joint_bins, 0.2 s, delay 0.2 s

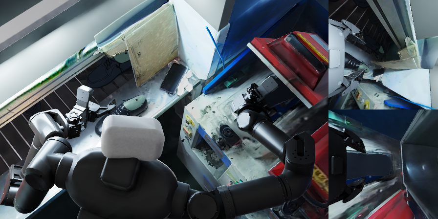R joints 82 -119 -55 -107 -131 -23 -66, 552 -424 204, 51 -48 -71, -69 -73 -1, 92. L joints 24 23 21 -158 63 73 31, 373 237 242, 80 -10 -59, -14 -99 -1, 92. Camera -113 -152 1530, 35 10 -93, 26 -96 0

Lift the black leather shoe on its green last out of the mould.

128 128 128 128 128 128 128 144 128 128 128 128 128 128 128 255
